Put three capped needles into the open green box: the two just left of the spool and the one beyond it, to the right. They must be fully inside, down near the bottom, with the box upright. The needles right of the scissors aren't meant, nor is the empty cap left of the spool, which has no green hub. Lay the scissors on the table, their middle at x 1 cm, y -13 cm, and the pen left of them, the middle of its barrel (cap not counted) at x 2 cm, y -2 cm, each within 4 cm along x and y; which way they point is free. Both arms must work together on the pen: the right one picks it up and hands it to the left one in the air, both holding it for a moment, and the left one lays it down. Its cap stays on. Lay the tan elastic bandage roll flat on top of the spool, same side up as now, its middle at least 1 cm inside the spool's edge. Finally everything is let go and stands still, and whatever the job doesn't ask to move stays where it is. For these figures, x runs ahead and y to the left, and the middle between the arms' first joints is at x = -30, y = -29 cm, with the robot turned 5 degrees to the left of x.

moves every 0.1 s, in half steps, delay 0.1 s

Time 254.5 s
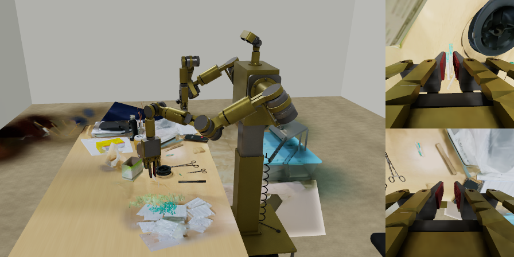C520 R486666757501600500482500598021e490621818 L446709648501600501590499543013e511625609

L498478500497526512500
L500480498497530514500
L500480498495530512500
L498480500495530512500
L498480500495530512500
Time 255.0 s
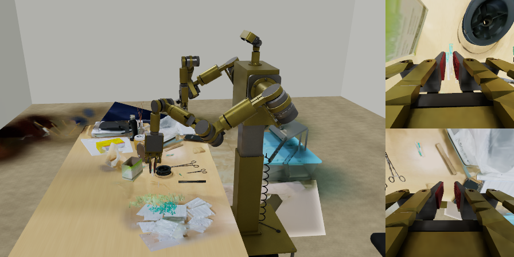C520 R486666757501600500482500598021e490621818 L446702649489599499598511516013e512628603

L500490500497516506500e509522495
Le508518505
L502502502
hold
hold
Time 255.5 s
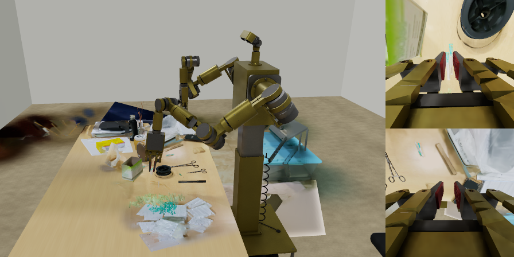C520 R486666757501600500482500598021e490621818 L446701647486599497599514509013e513630601

hold
hold
L491494505500502502500e498496504
L466478517500512504500e490476519
L438456532499522508500e480450536
L421436542499528512500e477430548
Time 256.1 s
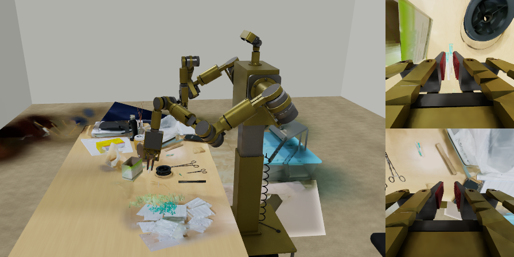C520 R486666757501600500482500598021e490621818 L441698650484599498599516502013e512626604

L413422545497532514500e480416556
L417418542494532515500e486414559
L430420537494530515500e492422553
L449436527495524512500e499436544
L470460515495514506500e501458528
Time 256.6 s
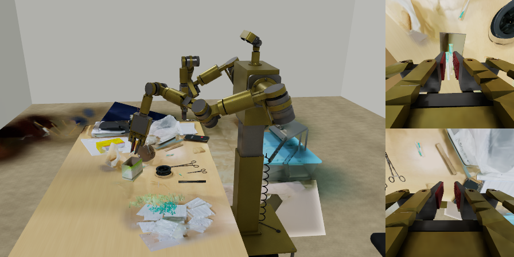C520 R486666757501600500482500598021e490621818 L419678661470595501591529470013e508607618

L489484507e501482512
L500494504
Le499506492
hold
hold
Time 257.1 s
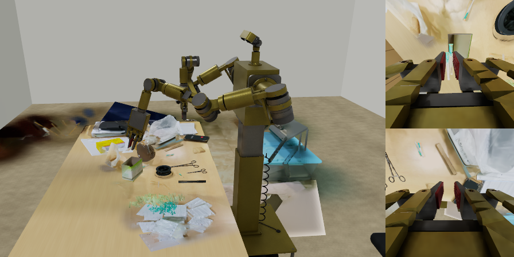C520 R486666757501600500482500598021e490621818 L417676662470595501590529468013e508604622

hold
L498552500e501534492
L500644500e507582493
L510660499e511590491
L514586499e507550493
L506520501
